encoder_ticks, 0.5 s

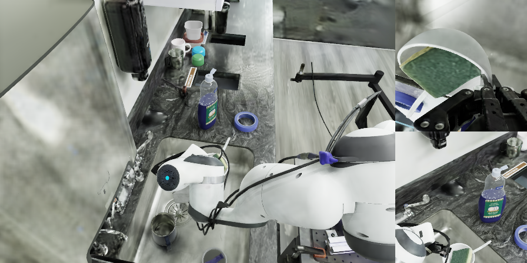R joints 55 59 -54 -110 9 134 79, 580 -85 157, -12 -65 -75, 95 16 -28, 5. Camera 474 472 992, 13 -65 -74, -98 -19 0
2679,2722,1434,801,2148,3578,2947,5

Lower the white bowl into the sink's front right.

2526,2868,1503,980,2255,3407,3146,0
